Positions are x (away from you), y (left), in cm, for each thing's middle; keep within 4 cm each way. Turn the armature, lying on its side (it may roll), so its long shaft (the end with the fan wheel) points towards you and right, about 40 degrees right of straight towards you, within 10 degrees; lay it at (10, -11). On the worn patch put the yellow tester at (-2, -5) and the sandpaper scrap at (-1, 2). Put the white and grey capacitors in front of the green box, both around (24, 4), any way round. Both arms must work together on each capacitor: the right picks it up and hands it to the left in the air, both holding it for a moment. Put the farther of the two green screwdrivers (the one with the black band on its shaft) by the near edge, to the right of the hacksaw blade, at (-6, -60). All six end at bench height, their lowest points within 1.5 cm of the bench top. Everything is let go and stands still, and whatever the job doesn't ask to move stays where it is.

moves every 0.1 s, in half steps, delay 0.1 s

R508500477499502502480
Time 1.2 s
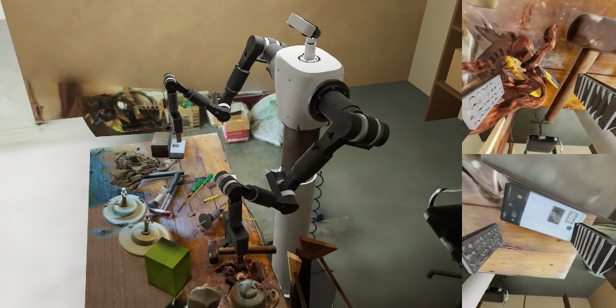C534 R430805732502600501465500594080e490784761 L502803531501600501464499593080e552780578

R513498452498504506480
R525498413495502509492
R533498391493504513500
R540500372493504514500
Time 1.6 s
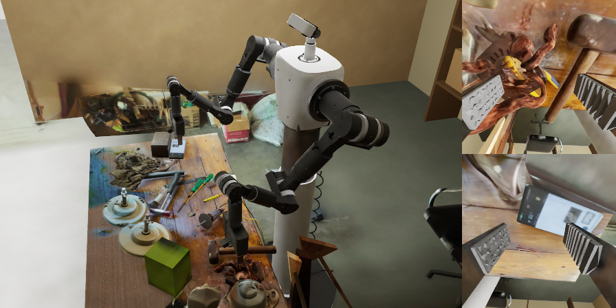C534 R435805718497600498468501595061e495786754 L502803531501600501464499593080e552780578

R543500367493504514500e537506437
R545498369493504513500e534502442
R542496371495502513500
R543496367495504515500
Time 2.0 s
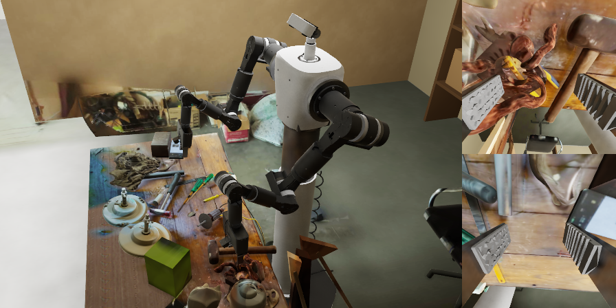C534 R443806692486599494472502596061e504787741 L502803531501600501464499593080e552780578

R544496365492504516500
R546496366491504520500
R545496369492504523500e526492463
R547498368493504525500e517490470
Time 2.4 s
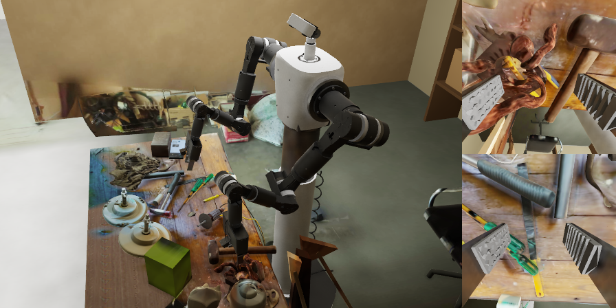C534 R453807664472596490477504597061e513787728 L502803531501600501464499593080e552780578

R540496372494502528500
R545494368492502529500
R546494370492504529500e515478452
R547494368492504527500e502468446
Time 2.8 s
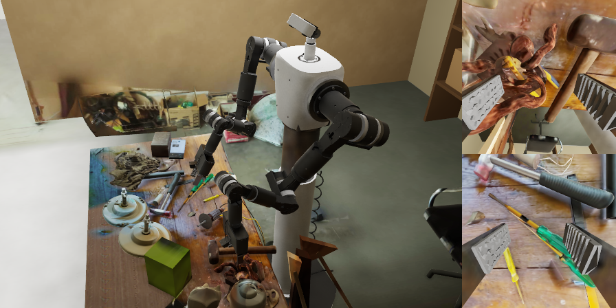C534 R461808639453587487481504598061e519783720 L502803531501600501464499593080e552780578

R538490371494504530500
R527500382494504528500
R518512396494502521500e496456441
R497516437498500512500e472466466
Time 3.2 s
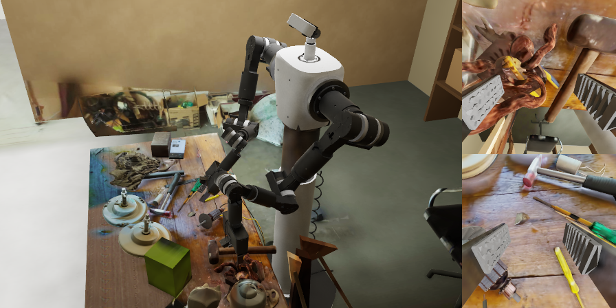C534 R467811615437577486485505599061e521778710 L502803531501600501464499593080e552780578

R476512477500498506500
R479504493
R492498499e486494497
R497494497e489494496
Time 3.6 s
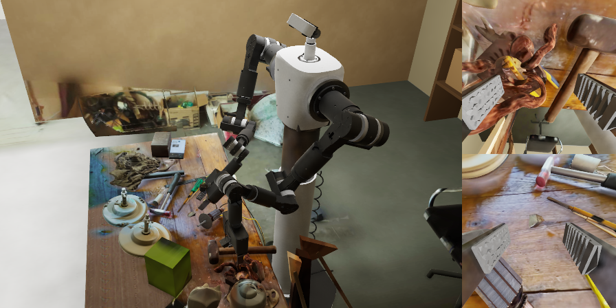C534 R465813612436575485483506598061e518775707 L502803531501600501464499593080e552780578

R492492497
R494492498
R497492497
R499494497
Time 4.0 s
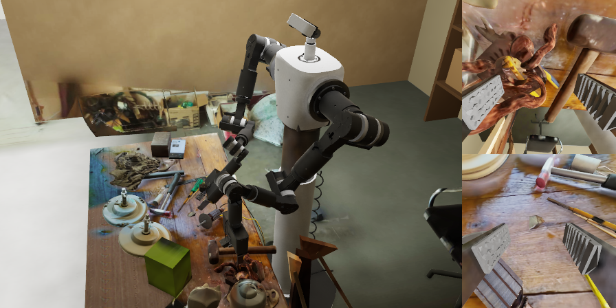C534 R464812612436575485483505598061e517774707 L502803531501600501464499593080e552780578

R499496497
hold
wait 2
R489514494500500500482
R481528489500500500482
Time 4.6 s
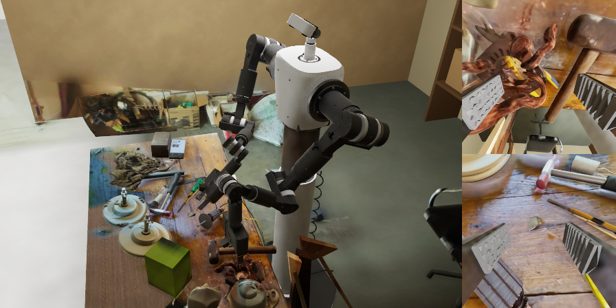C534 R463813611435575485483505598050e516774706 L502803531501600501464499593080e552780578

R472536488502500501492
R468540489e465482496
R472532494e460482498
R474518495
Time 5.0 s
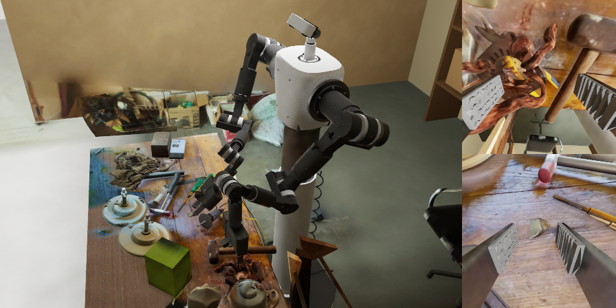C534 R458820609435575485483505598044e513771705 L502803531501600501464499593080e552780578

R484510498
R496502499
hold
hold
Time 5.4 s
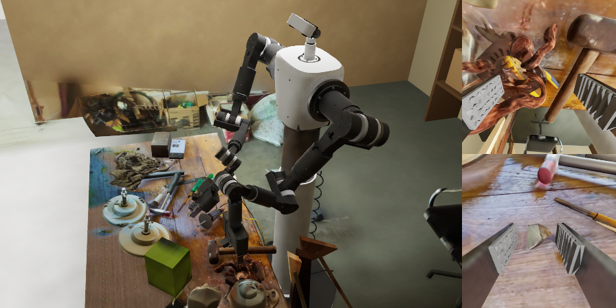C534 R456822609435574485483504598043e511770705 L502803531501600501464499593080e552780578

hold
R500502500500498500495
R500500500500500500495
R499500502500500500490
R501500498500498500490
R500500500500500500490
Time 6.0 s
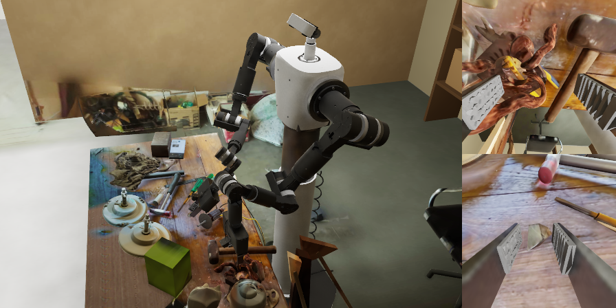C534 R456822608435574485483505598032e511770705 L502803531501600501464499593080e552780578

R500500500500500500490
R500500500500500500490
R499500502500500500490
R500500500500500500490
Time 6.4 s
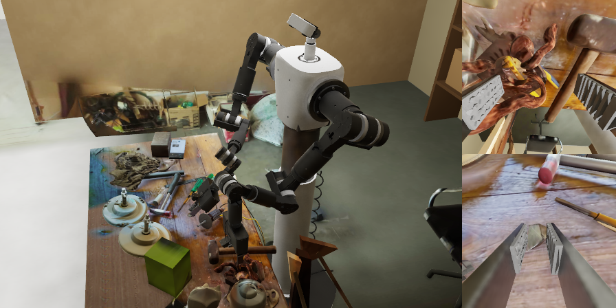C534 R456822608435574485483505598020e511770705 L502803531501600501464499593080e552780578

R500500500500500500490
R500500500500500500495
R500500500500500500495
R500500500500500500495
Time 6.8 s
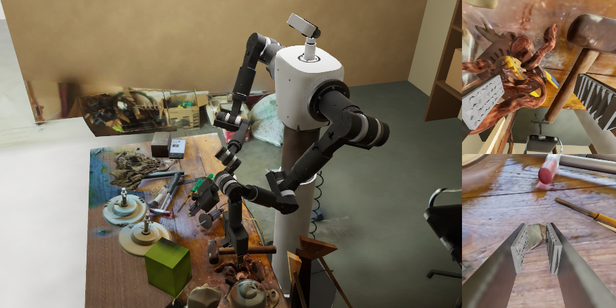C534 R456822608435574485483505598020e510770705 L502803531501600501464499593080e552780578

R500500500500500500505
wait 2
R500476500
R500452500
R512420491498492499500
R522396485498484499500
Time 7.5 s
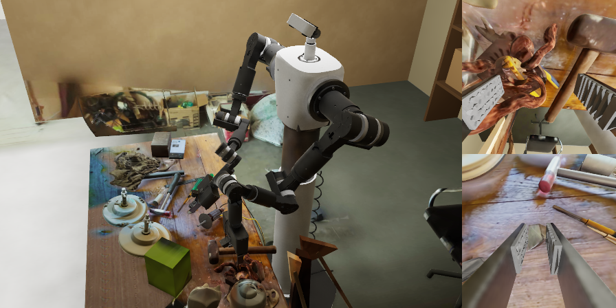C534 R458813608436575484480505598020e508770706 L502803531501600501464499593080e552780578

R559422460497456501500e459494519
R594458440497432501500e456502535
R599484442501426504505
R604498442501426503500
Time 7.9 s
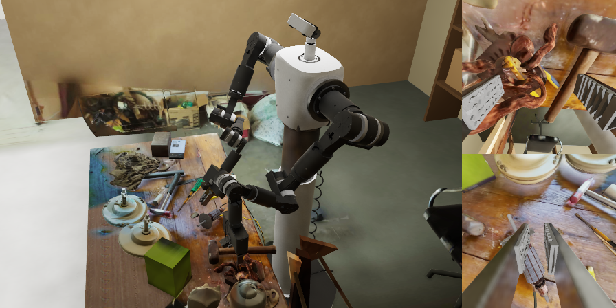C534 R475802597449575457441505580014e503769710 L502803531501600501464499593080e552780578

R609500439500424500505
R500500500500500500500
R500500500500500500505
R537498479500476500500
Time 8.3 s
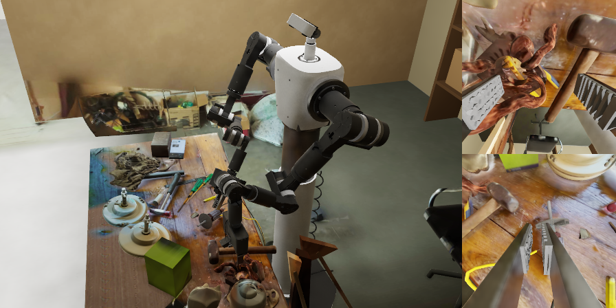C534 R486802591462575446422505562009e500770712 L502803531501600501464499593080e552780578

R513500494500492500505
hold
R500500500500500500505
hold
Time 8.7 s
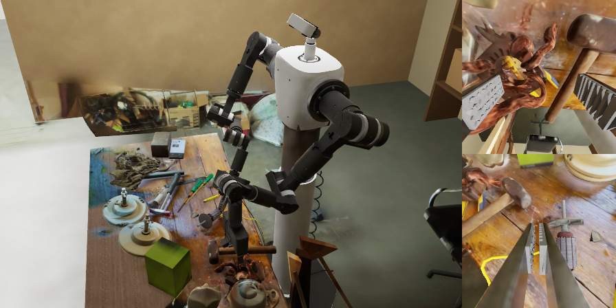C534 R489801589465575444419505558003e500770712 L502803531501600501464499593080e552780578

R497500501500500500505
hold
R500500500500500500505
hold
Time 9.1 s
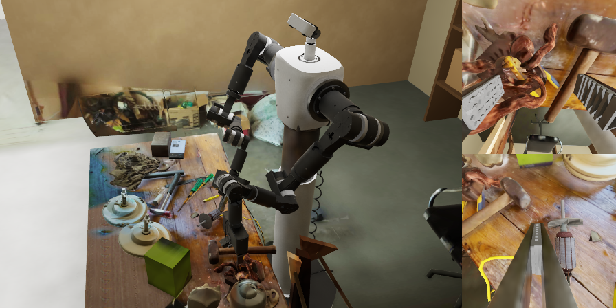C534 R488802589465575444419505558000e500770713 L502803531501600501464499593080e552780578

hold
R492502512498512499540
R483504524498526499540
R473510539499544497540
R464512553497558497525
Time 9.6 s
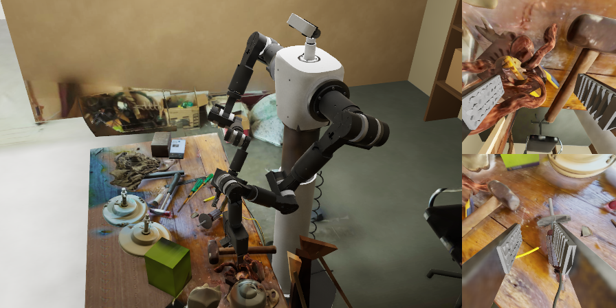C534 R483803595454574452433506574050e503771712 L502803531501600501464499593080e552780578

R461512561495564496510
R458516564495568496500e531500479
R460526547496556499500e516492478
R455530531498542499500
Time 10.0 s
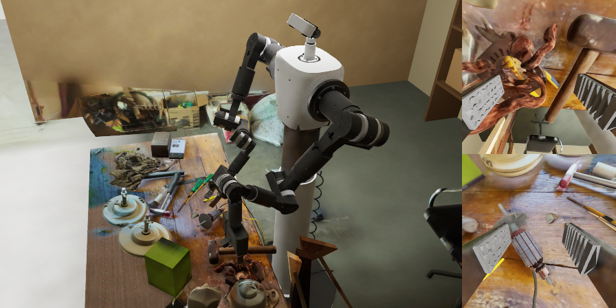C534 R473807608437574476474510596060e509772709 L502803531501600501464499593080e552780578

R467528514500520500500
R479524499
R490512499
R497504501e490494499
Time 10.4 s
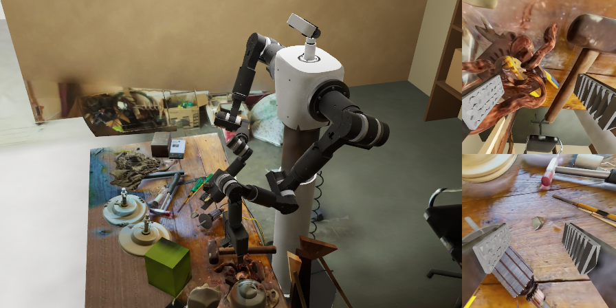C534 R468811609435574482484510598060e509771707 L502803531501600501464499593080e552780578

Re490494499
hold
hold
hold
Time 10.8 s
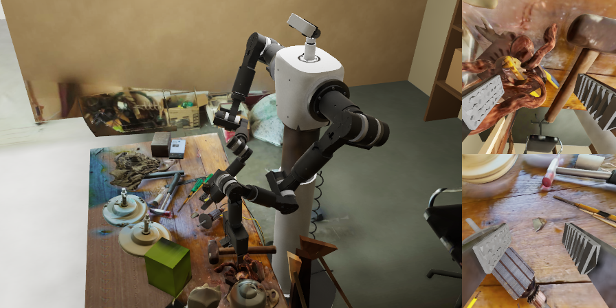C534 R468811609435574481484510598060e508770706 L502803531501600501464499593080e552780578

R489516496512500491483
R479532493521500482483
R471538487515502486493
R464544489508502494500e433430474
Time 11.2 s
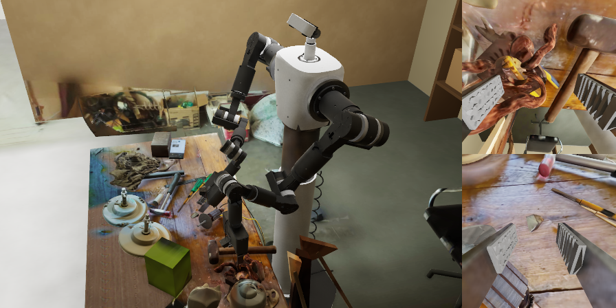C534 R465818608443581490485502599045e506765703 L502803531501600501464499593080e552780578

R462532495
R463514497
R487508500
R496502501
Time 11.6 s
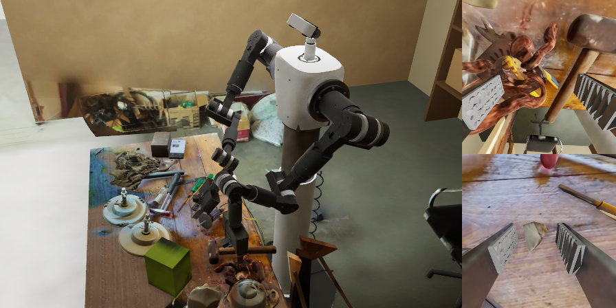C534 R459823608443581491485500599044e498758700 L502803531501600501464499593080e552780578

hold
hold
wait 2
R500500500500500500495
R500500500500500500495
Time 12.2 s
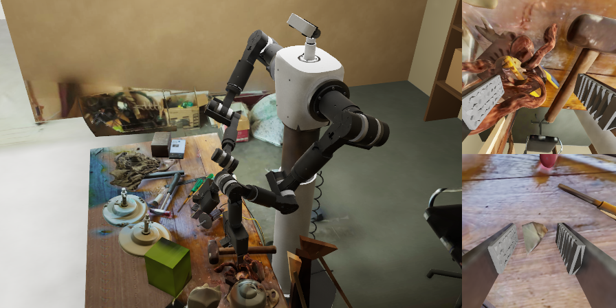C534 R459823608442581491485500599042e498757700 L502803531501600501464499593080e552780578

R500500500500500500490
R500500500500500500490
R500500500500500500490
R500500500500500500490
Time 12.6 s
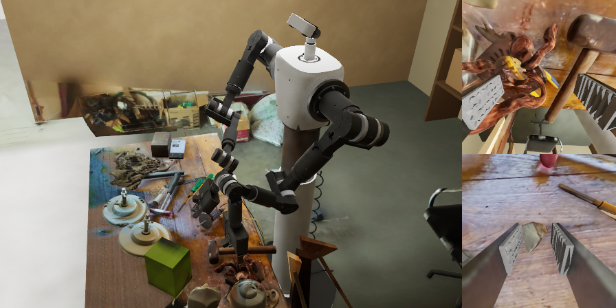C534 R459823608442581491485500599029e498757700 L502803531501600501464499593080e552780578

R500500500500500500490
R500500500500500500490
R500500500500500500490
R500500500500500500495
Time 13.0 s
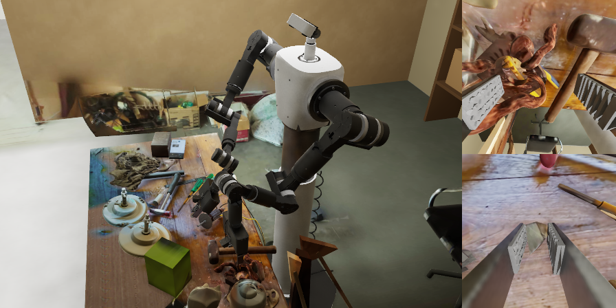C534 R459823608442581491485500599023e498757700 L502803531501600501464499593080e552780578

R500500500500500500495
R500500500500500500495
R500500500500500500505
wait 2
R500478500
R500454500
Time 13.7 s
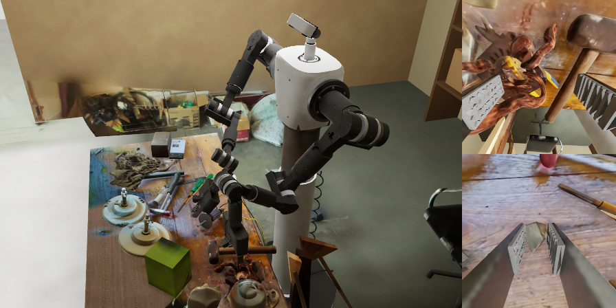C534 R459822608443581491485500599023e497756700 L502803531501600501464499593080e552780578

R506420494500494500500
R515396486499486502500
R550420462497458503500
R583452445497432503500
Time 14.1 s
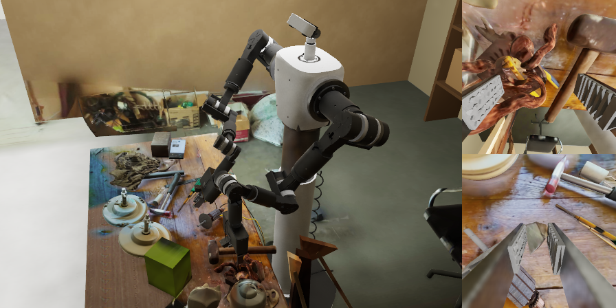C534 R465804603444581482469500595024e493754701 L502803531501600501464499593080e552780578

R599482442499424504500
R603496439499422504500
R606500440497422501500
R606500440497422501500
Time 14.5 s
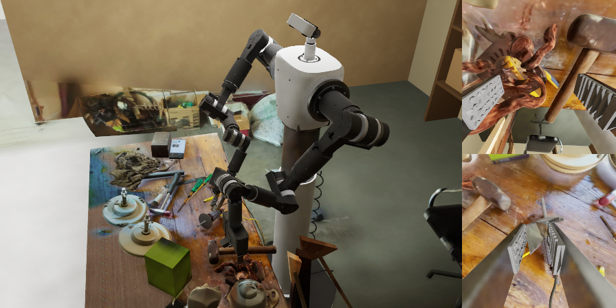C534 R489802589464580452420501561023e490756705 L502803531501600501464499593080e552780578

R604502440497422501500e501502503
R604502440497422501500e507498492
R587542453496438499500
R567574460498452499500
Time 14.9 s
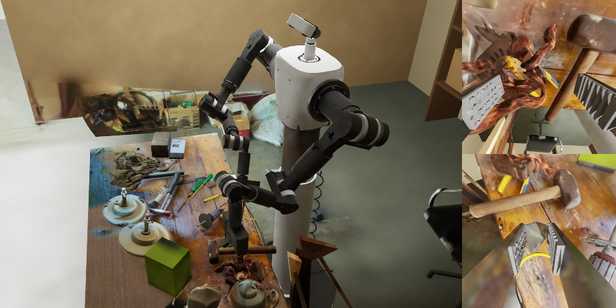C534 R510803576495577437400500508023e490756705 L502803531501600501464499593080e552780578

R536584483503474499500
R510574495
R504556501e528528506
R504540501e523524506
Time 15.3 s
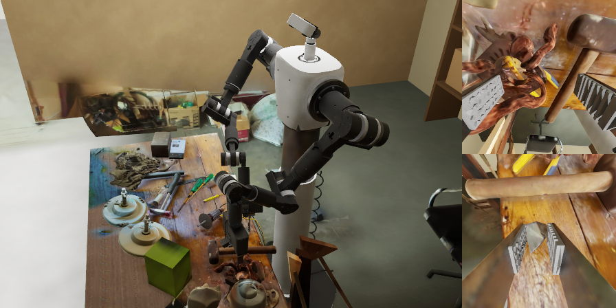C534 R514820575503579438400500496023e495759704 L502803531501600501464499593080e552780578

R504518501
R502506501
hold
hold
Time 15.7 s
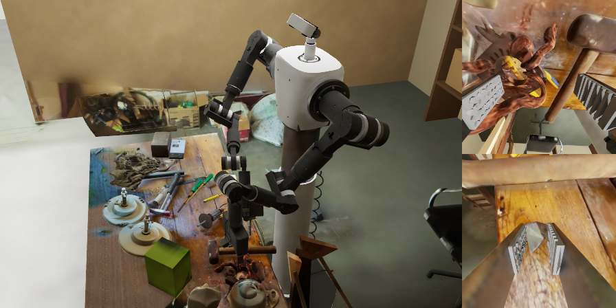C534 R515822575503579438400501496023e497761705 L502803531501600501464499593080e552780578

R500500500500500500524 L500500500500500500480
R500500500500500500524 L500500500500500500480
R500500500500500500511 L500500500500500500492
hold
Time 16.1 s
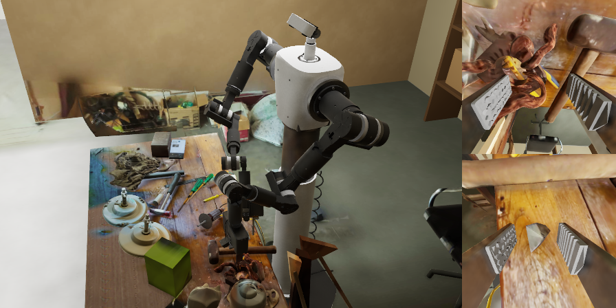C534 R515822575503579438400501496047e497761705 L502803531501600501464499593061e552780578

hold
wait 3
R499482515 L495498515503516499500
R498464529 L489496530506532500500
R486444557503502499500 L482494551509554499500
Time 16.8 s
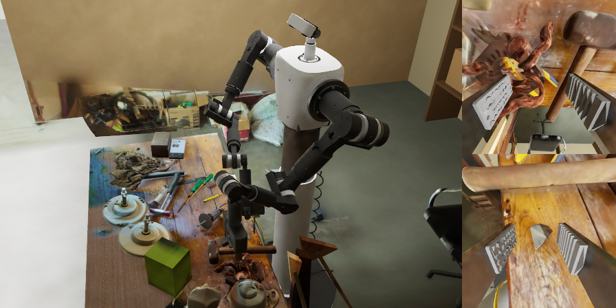C534 R515818577503578438400501496047e494761708 L501803534501600504475497597061e552780576

R474430578505504498500 L476492568512572496500e505506463
R446448591512508496500 L473490575513580494500e499500455
R424468598520514492500e449496554 L478490568510582491500
R409482599523516489500e455496554 L474490573510582489500
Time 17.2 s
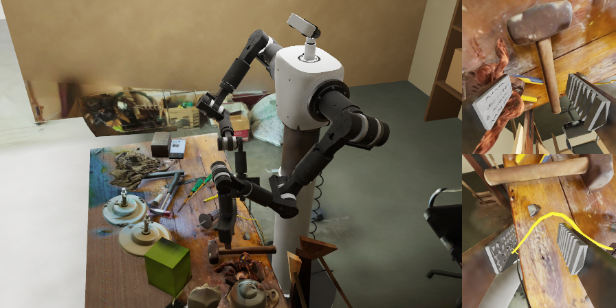C534 R507808596503584446400506502047e483760717 L497801549510599511532486594061e551779571

R412488592522516487500 L471488575508582490500
R406490596524518487500 L470488577503584492500e475480468
R406490596524516485500 L470488577499584496500e477480464
R408490597522514485500 L471490570497584503500
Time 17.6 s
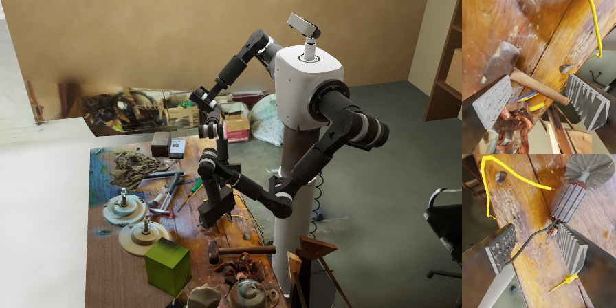C534 R490805616509592461402516516047e474758728 L491799566522597504581479555061e546776568

R409490595521516484500e470492549 L470488572499580510500
R405490598521516482500e472494547 L470488577501582515500
R411490595519514481500 L470490577503582516500e485484469
R409490593519514483500 L471490575505580515500e481478464
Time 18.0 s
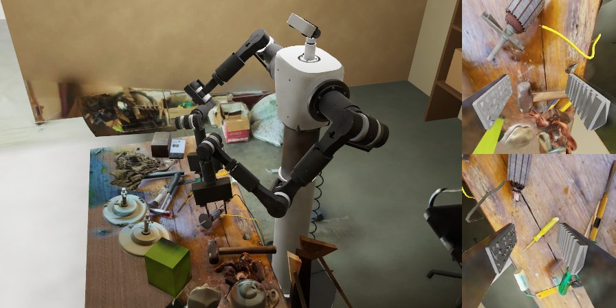C534 R472803636518595475407525528047e467754737 L484797583511599496599488496061e542773564

R408490597519514481500 L471490570508582513500
R424506583517510483500 L475504563509572512500
R436520573514510484500e492496523 L477518560507564509500
R471528539510506491500e505512510 L489530532503534503500
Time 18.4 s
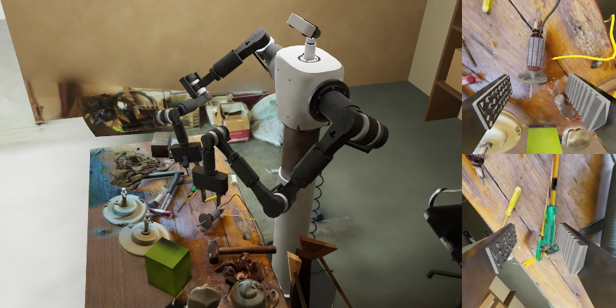C534 R456803654529595485414532538047e463751744 L478797598500600499582499443061e540770560

R499534508 L497536508500508500500e505502485
R507520498 L500522500e505502487
R502506501 L501506496
R500500500
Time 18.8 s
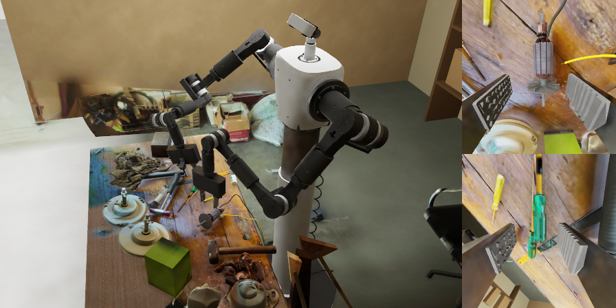C534 R456808656531594487415533540047e464753744 L477801599500600499580500440061e540769558

hold
hold
R503520497500500500489 L504516499
R505540493500498500489 L510530501
R513556492500498500495 L515556501500498500500
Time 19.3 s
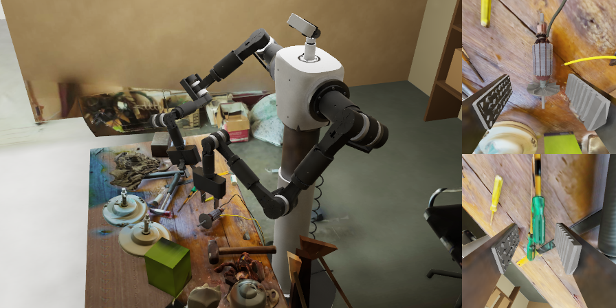C534 R455811655530594487414533540037e465754744 L478804599500600499580500440061e542771557

R519564490 L517574500
R519552494 L515570499
R514536497 L507558498
R507518498 L503542499
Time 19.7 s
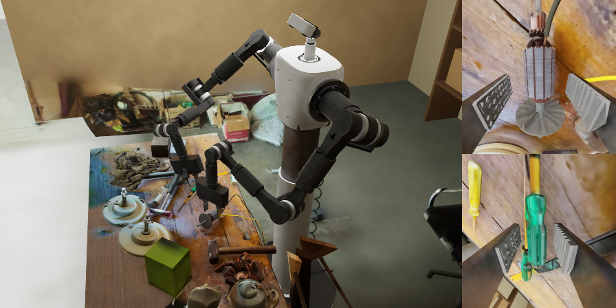C534 R458822653530594487414533540037e467758743 L479817599500600500580500440061e547776557

R504506499 L503530499e515516516
L503514499e511512517
L504506506
hold
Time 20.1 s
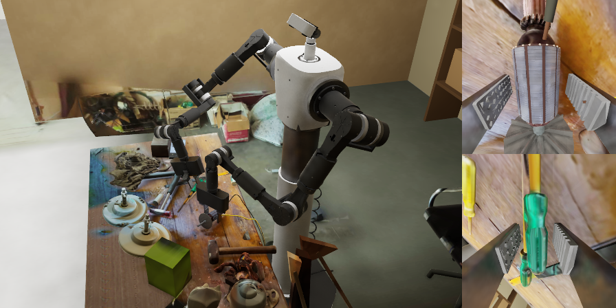C534 R459822653530594487414533540037e468758743 L480822599500600499580500440061e549778558

hold
hold
R500500500500500500464 L500500500500500500460
R500500500500500500464 L498500499500500500460
R500500500500500500477 L500500500500500500460
